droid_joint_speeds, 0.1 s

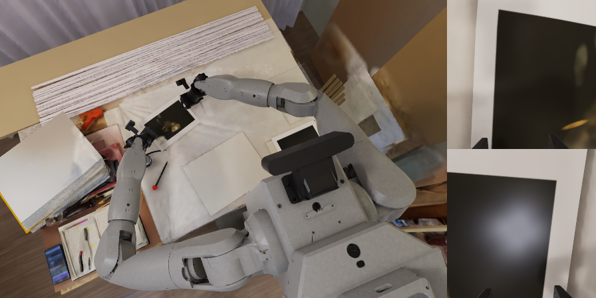R joints -64 -7 92 51 -117 -46 -16, 670 173 40, 6 50 -87, 35 -82 -44, 34. L joints 14 59 -34 -92 116 30 -33, 587 375 38, 47 -24 -85, 35 -83 43, 33. Camera 94 198 1228, 24 -10 -97, -36 -93 1

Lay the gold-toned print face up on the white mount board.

[0.05, -0.09, -0.05, 0.10, -0.06, 0.13, -0.06, 0.64, 0.03, 0.01, -0.04, 0.08, -0.13, 0.13, 0.21, 0.63]
